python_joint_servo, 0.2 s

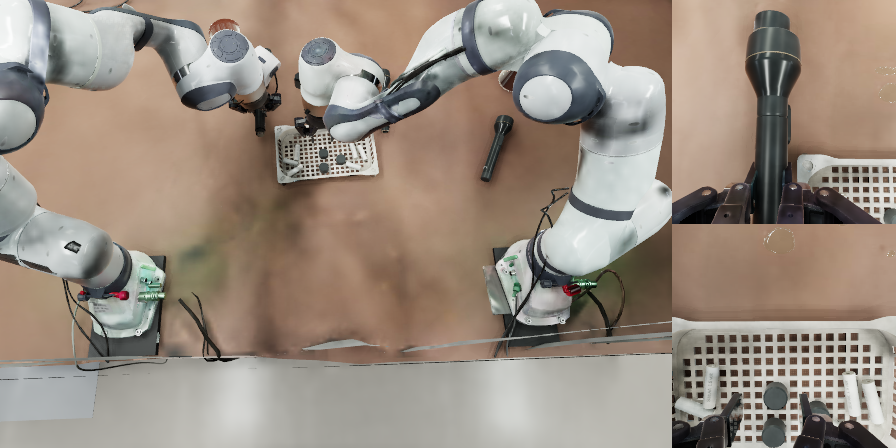R joints 29 35 29 -105 -25 137 68, 361 13 79, 3 2 -100, 6 -100 -2, 49. L joints -18 11 -24 -135 31 152 -70, 419 179 121, 23 1 -97, 6 -100 0, 21. Camera -232 -19 1112, 31 0 -95, -3 -100 -1
right.servo_j([0.509, 0.618, 0.505, -1.841, -0.445, 2.384, 1.190])
right.gripper.move(0.049)
left.servo_j([-0.315, 0.186, -0.417, -2.362, 0.535, 2.644, -1.226])
left.gripper.move(0.021)

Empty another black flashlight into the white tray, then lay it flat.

right.servo_j([0.396, 0.477, 0.557, -2.028, -0.351, 2.400, 1.135])
right.gripper.move(0.056)
left.servo_j([-0.410, 0.282, -0.384, -2.265, 0.717, 2.627, -1.439])
left.gripper.move(0.000)
